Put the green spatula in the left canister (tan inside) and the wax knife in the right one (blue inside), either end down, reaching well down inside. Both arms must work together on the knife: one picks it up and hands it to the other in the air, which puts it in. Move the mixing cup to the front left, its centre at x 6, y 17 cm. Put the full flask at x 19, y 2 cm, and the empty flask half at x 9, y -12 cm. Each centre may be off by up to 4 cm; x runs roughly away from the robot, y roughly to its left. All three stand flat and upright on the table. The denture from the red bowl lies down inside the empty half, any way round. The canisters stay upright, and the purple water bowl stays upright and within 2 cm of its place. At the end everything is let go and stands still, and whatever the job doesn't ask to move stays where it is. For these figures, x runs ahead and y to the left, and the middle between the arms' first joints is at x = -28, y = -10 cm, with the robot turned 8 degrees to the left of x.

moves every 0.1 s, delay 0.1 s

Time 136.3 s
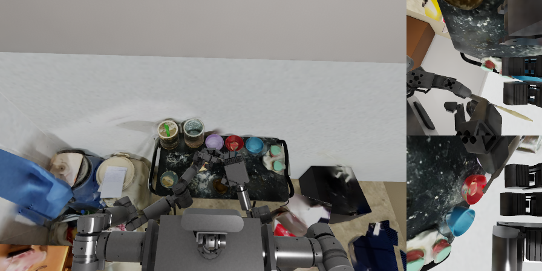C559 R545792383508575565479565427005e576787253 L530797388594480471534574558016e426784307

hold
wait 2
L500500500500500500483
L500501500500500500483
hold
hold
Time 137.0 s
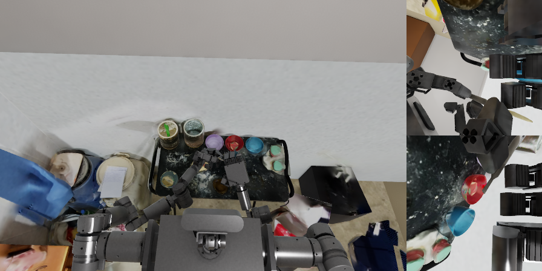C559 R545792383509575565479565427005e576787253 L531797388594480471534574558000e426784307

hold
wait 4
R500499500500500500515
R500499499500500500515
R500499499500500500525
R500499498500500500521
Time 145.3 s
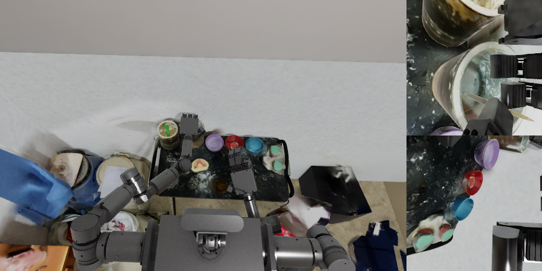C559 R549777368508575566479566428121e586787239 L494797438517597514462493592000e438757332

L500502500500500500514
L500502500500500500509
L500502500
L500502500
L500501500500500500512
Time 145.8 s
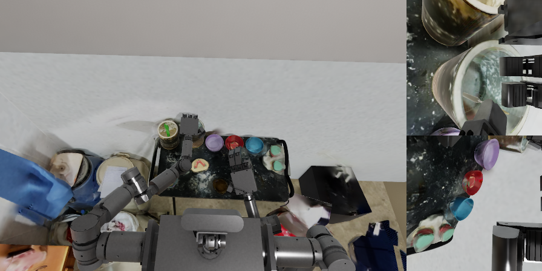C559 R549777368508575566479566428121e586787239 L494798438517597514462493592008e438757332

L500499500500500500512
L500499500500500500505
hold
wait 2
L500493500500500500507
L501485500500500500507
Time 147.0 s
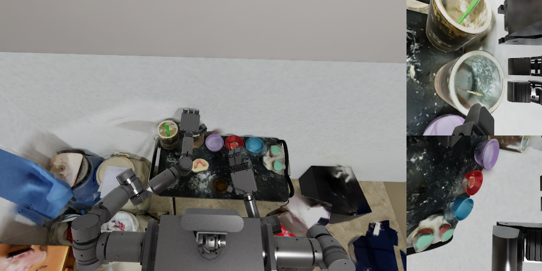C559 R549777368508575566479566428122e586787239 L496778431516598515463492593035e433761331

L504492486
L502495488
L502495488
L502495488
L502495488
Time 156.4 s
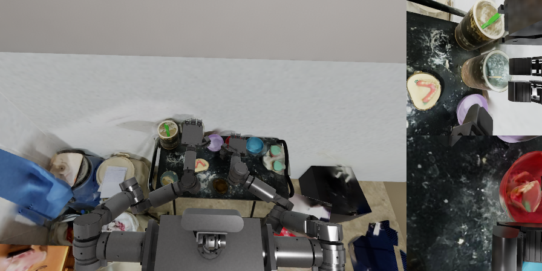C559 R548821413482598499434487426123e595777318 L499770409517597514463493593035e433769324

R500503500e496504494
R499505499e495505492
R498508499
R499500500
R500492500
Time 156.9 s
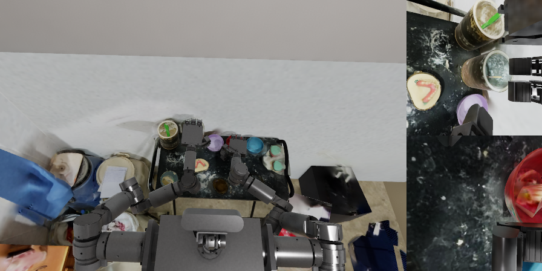C559 R548824413482598499434487426123e595778317 L499770409517597514463493593035e433769324

R502483501
R504477503
R507474508501496499487
R510472512502492498487
R512484512504489497491
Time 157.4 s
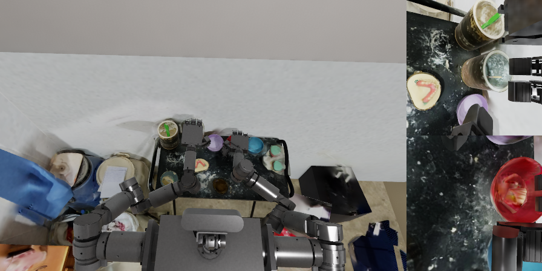C559 R551811416484599499438489422108e600777318 L499770409517597514463493593035e433769324

R509497510505487497487e528504500
R506501506503491498506e517504498
R505500506502492498489
R507501507503490497488
R507502507503491497505
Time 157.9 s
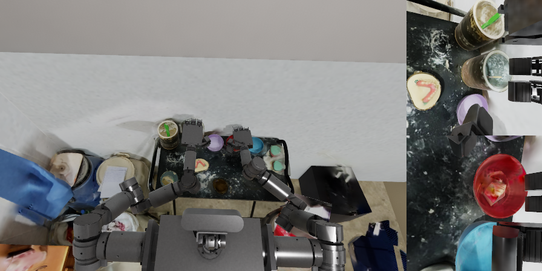C559 R555811419488599502453497412080e611777319 L499770409517597514463493593035e433769324

R505502506502492498485
R505502506502493498484
R504503506502494498506
R504502505502495499500
R504502504502495499500
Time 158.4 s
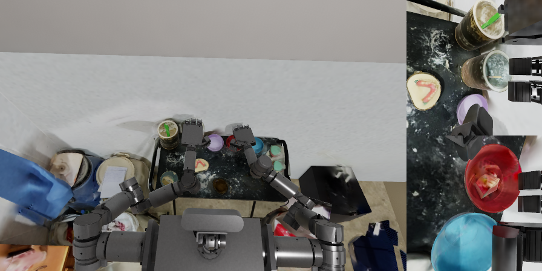C559 R557811423492600506467502406063e619775321 L499770409517597514463493593035e433769324

R502501503501497499500
R502502503501498499479
R502502503501497499479
R502502503501497499510
R501502503
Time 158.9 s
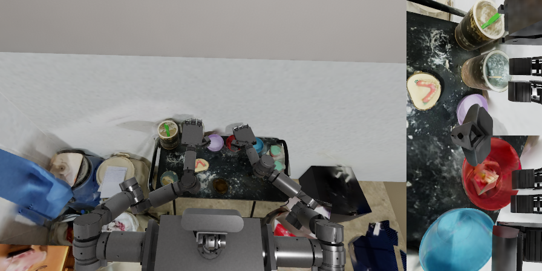C559 R558812424493600507472505404041e622775321 L499770409517597514463493593035e433769324

R501502503501498499500
R502502502
R502501502500498500500
R501501502500498500500
R501501502501498499500
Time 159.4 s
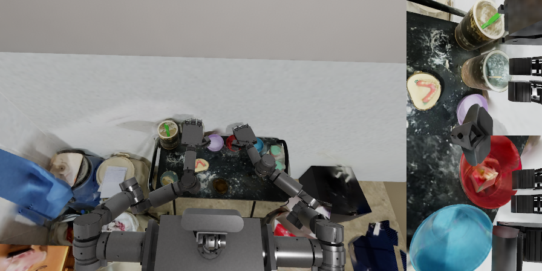C559 R559813425494600508476506403041e623774321 L499770409517597514463493593035e433769324

R501501502
R501502502501499500500
R501501501501498500500
R501501501
R501502502500499499500
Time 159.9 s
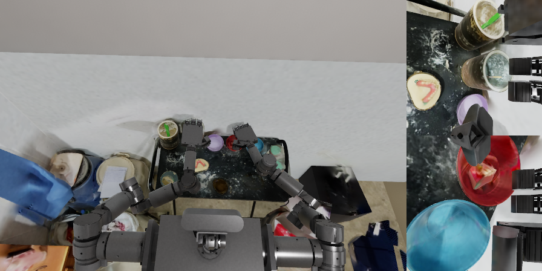C559 R560814427494599509478508403041e623774321 L499770409517597514463493593035e433769324

R501501502500498499500
R501501502
R501501502501499500500
hold
hold
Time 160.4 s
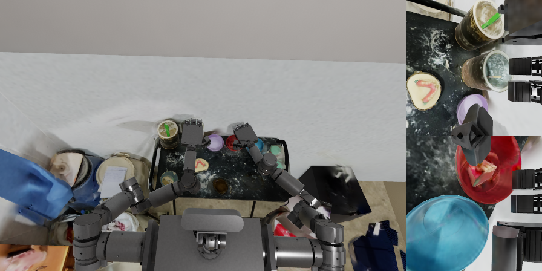C559 R560814428495599510480509402041e624773321 L499770409517597514463493593035e433769324

hold
hold
R500501500499500499500
R500502499
R500502500500500499500
R500502500499499498500
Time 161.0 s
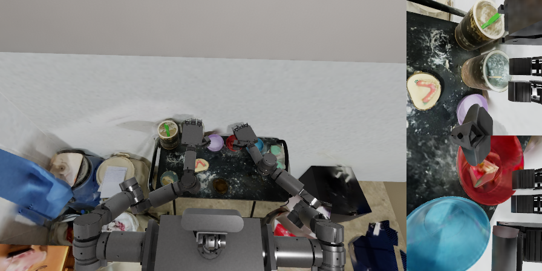C559 R560815427496599509481508402041e624773322 L499770409517597514463493593035e433769324

R500502500
R500502500500500499500
R500502500
R500502500499500498500
R500502499
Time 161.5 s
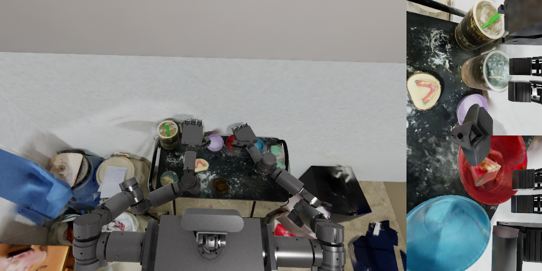C559 R560817427499600508482507402041e624772323 L499770409517597514463493593035e433769324

R500502500499500499500
R500502500
R500502500500500498500
R500502500
R500502500499500499500
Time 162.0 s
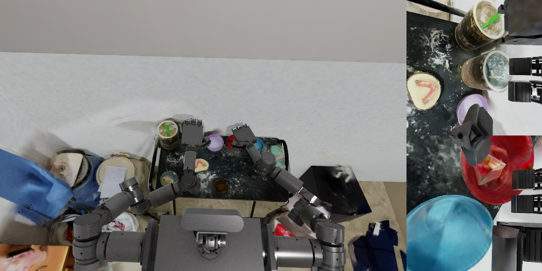C559 R560818427502600507482507402041e624771324 L499770409517597514463493593035e433769324

R501502500499499499500
R500502499499499498500
R499502499
R500502500e496504498
R501502500499500499500e496504497
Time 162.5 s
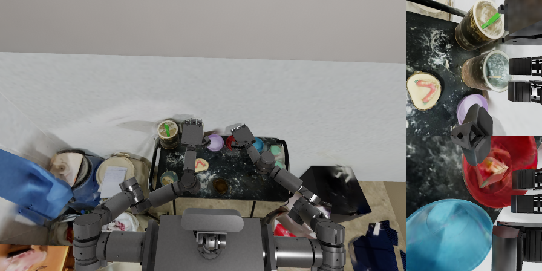C559 R560818427504600506483506402041e623770325 L499770409517597514463493593035e433769324

R500502500
R499502500
R500503500
R500503500
R500502500
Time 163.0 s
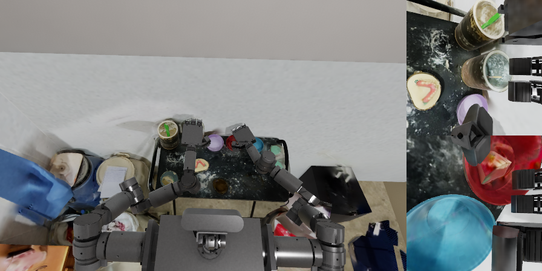C559 R561820427505600505483505402041e622771324 L499770409517597514463493593035e433769324

R500502500
R500502500
R499502500
R500502500
R500502500
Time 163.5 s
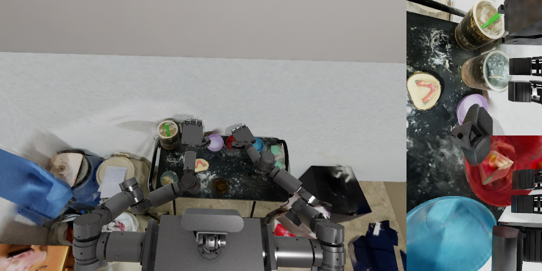C559 R561821427505600505483506402041e621772323 L499770409517597514463493593035e433769324

R500503500
hold
R500501500
hold
hold
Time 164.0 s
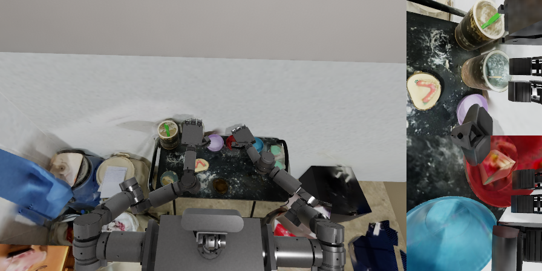C559 R561822427506600505483506402041e621772323 L499770409517597514463493593035e433769324

hold
hold
R500500500500500500493
R500500500500500500493
hold
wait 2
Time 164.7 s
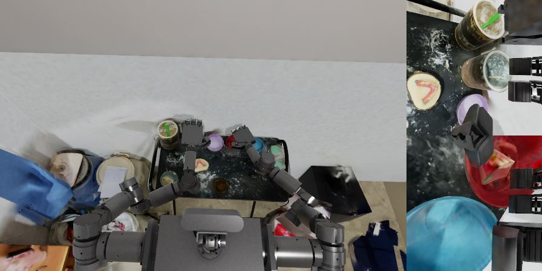C559 R561822427506600505483506402033e620773323 L499770409517597514463493593035e433769324

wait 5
R501501500502507499500
R501502499503515498500
R500503498502513499500
R499502499502508500500
R499502499502506499500
R500502499501504499500
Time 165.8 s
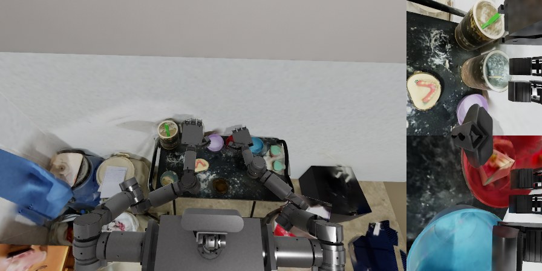C559 R560822427508599508465511407033e610778319 L499770409517597514463493593035e433769324

R499501500500501500496
R500502500
R500502500499500500494
R501502501
R501502501500500500496
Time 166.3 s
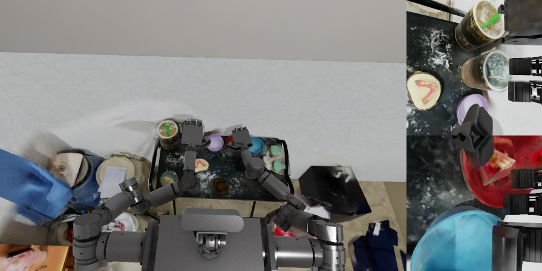C559 R560822427508599508464510407025e608778319 L499770409517597514463493593035e433769324

hold
hold
hold
R500498500
R500495500
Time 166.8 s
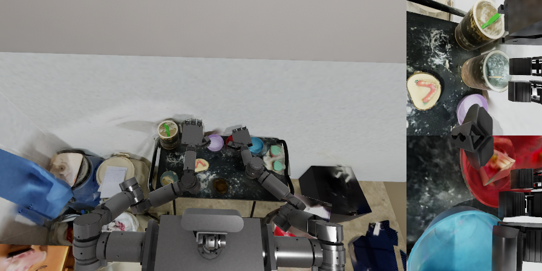C559 R560822427508599508464510407021e608778319 L499770409517597514463493593035e433769324

R501498499
R501500499500501500507
hold
hold
hold
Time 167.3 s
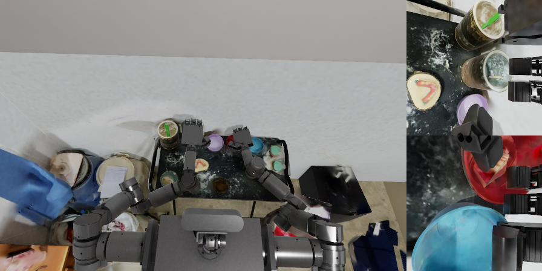C559 R561822427508599508463510408016e609778319 L499770409517597514463493593035e433769324

hold
R500495500500501499508
R500490500501502497508
R499488502502504495522
R499487504503505494520
R499488505503505494529
R500491506503506493522
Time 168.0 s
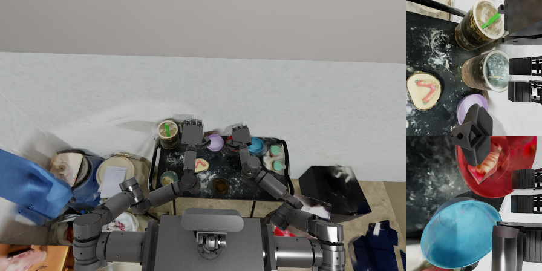C559 R562817428519598509457517411054e604776320 L499770409517597514463493593036e433769324

R499495504502504495523
R499499502501502497516
R500502502501502498506
R499501501501501498500
hold
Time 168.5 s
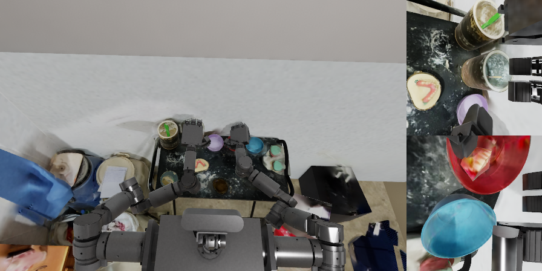C559 R561817429527596510454522414075e598774321 L499770409517597514463493593036e433769324

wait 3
R503502500
R505505500
R502505499
R501506500
R500504500
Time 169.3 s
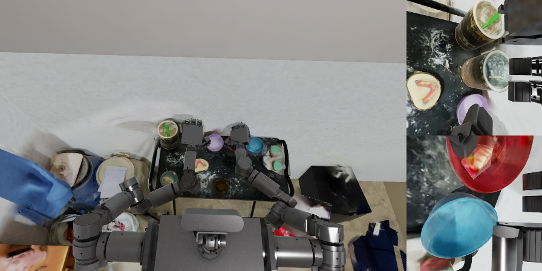C559 R563818430527596511454523414075e598774321 L499770409517597514463493593036e433769324

R501502499501500500500
R501502499502500500491
R501502499501500499491
R501501499501500499495
R501501499501500500494
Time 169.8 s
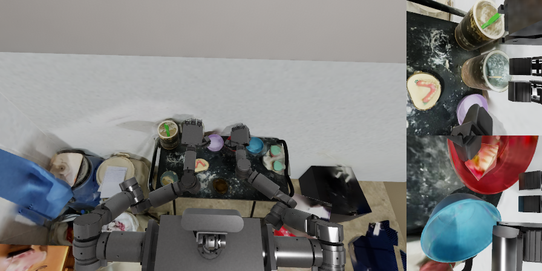C559 R563819429527595513454524415061e598775320 L499770409517597514463493593036e433769324

R501501499501500500494
R501501498501500499494
R502502500501500499494
R502503502501500500494
R502502502
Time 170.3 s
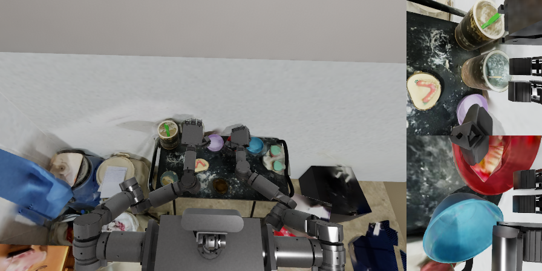C559 R563820429528595514454526415041e598776320 L499770409517597514463493593036e433769324

R501502502501500500495
R501502501501500500494
R502502501
R502502502
hold
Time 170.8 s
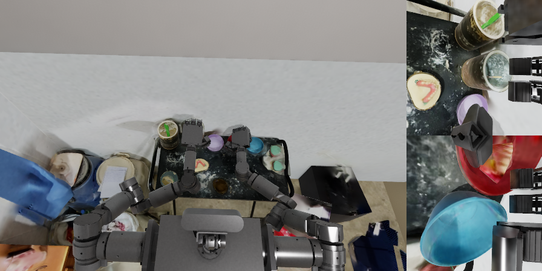C559 R565822429528595515454527415035e598776320 L499770409517597514463493593036e433769324

R500500500500500500492
R500500500500500500492
R500500500500500500494
R500500500500500500491
hold
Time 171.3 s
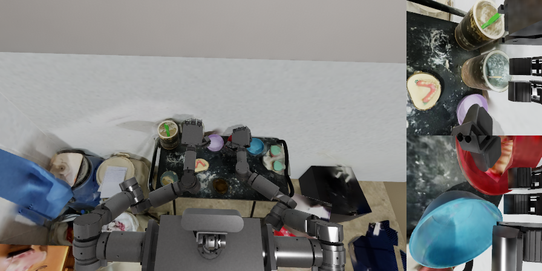C559 R565821430529595515454528415018e598776320 L499770409517597514463493593036e433769324

hold
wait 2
R500499500
R500498500
R500495500
R500493500
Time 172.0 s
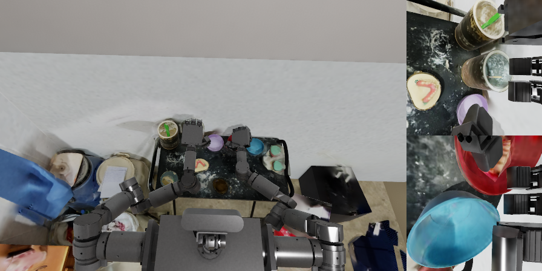C559 R564820430528595515454527415017e598776320 L499770409517597514463493593036e433769324

R500496500
hold
hold
hold
R497492496499502502514
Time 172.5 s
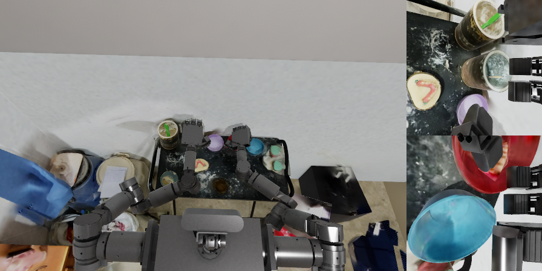C559 R564819430528595515454527415017e598776320 L499770409517597514463493593036e433769324

R495484493498503504514
R493487492497503505534
R492493491498503504530
R492495490498503503512
R491494491498502503500
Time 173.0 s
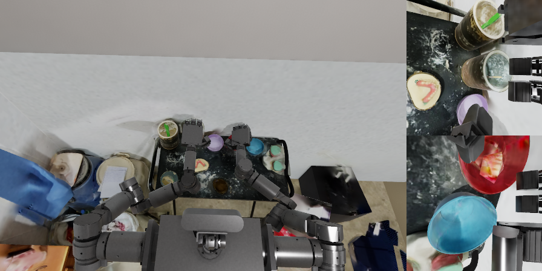C559 R562813426523597510448521417057e597776319 L499770409517597514463493593036e433769324

R491494491498502504500
R492494490498503503500
R495497494
R494498495499501502534
R492498492499502503534
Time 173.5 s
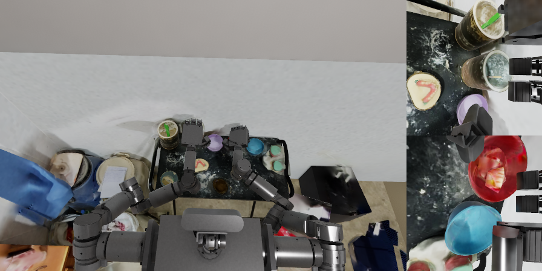C559 R558811422519598507444517419067e594777318 L499770409517597514463493593036e433769324

R491498490499502503513
R491498489498502502500
R491498490498502502500
R490498490499502503500
R491498490499502503500
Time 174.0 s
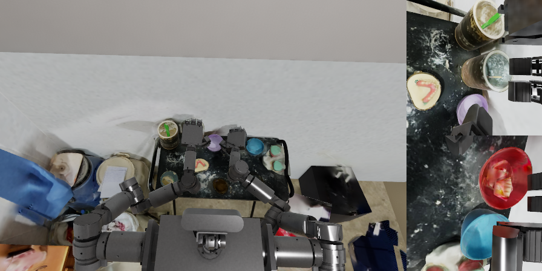C559 R552810416514599504440511421090e590778315 L499770409517597514463493593036e433769324

R495499494
R497501492499502502530
R498502488498502502530
R498503487498502502511
R499503487499502503500
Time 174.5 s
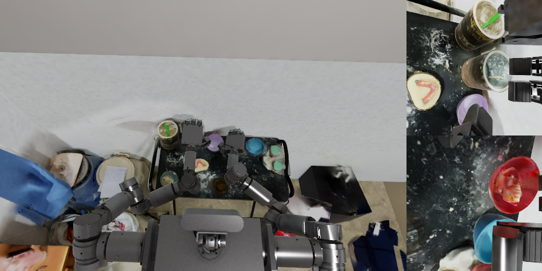C559 R550811411510600501437507423118e588779313 L499770409517597514463493593036e433769324

R499503486499502503500
R499503486498502502500
R499502491
R498506495500501501505
R498511495500500500505
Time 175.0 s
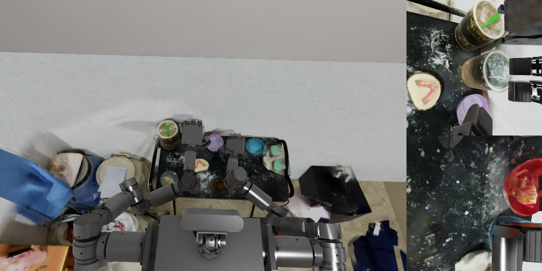C559 R549812406506600499435503424120e587781309 L499770409517597514463493593036e433769324

R497513495
R497511496e495503492
R500512498e496503492
R499513500
R500513500
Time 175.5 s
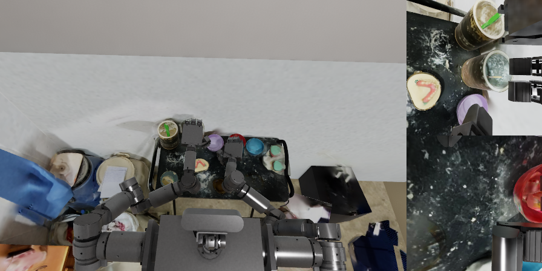C559 R548818404506600499435503424121e586783306 L499770409517597514463493593036e433769324

R497506497
R493501495
R492500496
R494500497
R495500497
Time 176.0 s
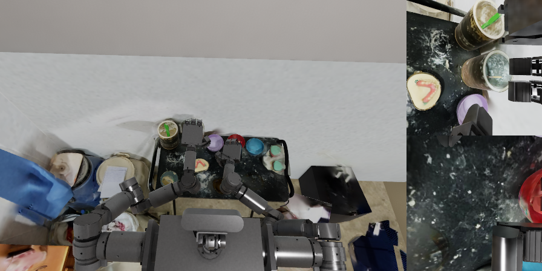C559 R545821402507600499435503424121e584782306 L499770409517597514463493593036e433769324

R494500497
R495500498
R496499498
R499494500
R502490502
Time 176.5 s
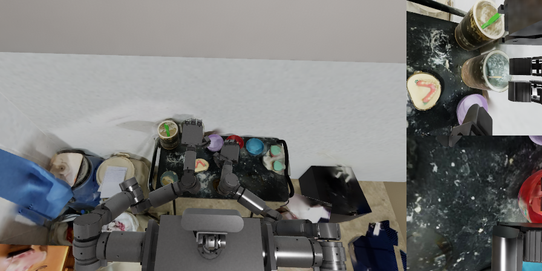C559 R543820401507600499435503424122e582782305 L499770409517597514463493593036e433769324

R505481505502499499500
R505472508503497497500
R507482510503496497486
R508493510503497498486
R509495509502498498506
